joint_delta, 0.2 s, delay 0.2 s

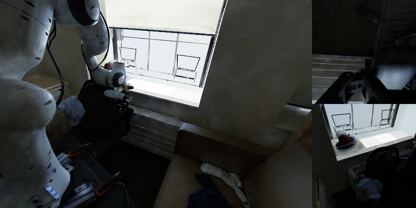R joints 27 35 0 -119 3 154 3, 519 268 -21, -1 3 -100, -33 94 3, 49. Camera 26 -420 498, 70 52 -48, 63 -78 7

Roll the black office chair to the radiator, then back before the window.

R415553520576442471326461
